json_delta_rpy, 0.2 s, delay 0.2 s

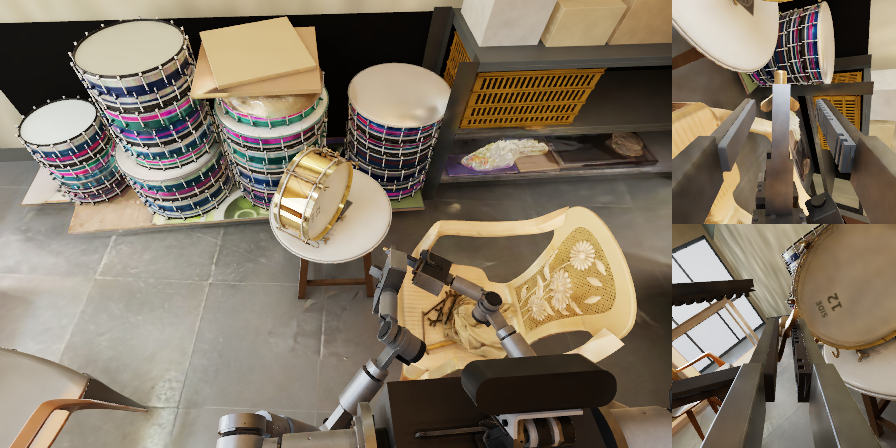R 534 22 362, 55 83 2, 72 -46 -53, 8. L 512 28 378, 88 -21 -43, 38 -24 89, 41. Camera -46 230 1328, 58 -4 -81, -7 -100 1

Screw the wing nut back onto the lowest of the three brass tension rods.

{"right": {"grip": 0.00}, "left": {"position": {"x": -0.3, "y": 0.3, "z": 0.8}, "rotation": {"roll": -0.2, "pitch": -0.1, "yaw": 0.1}, "grip": 0.22}}
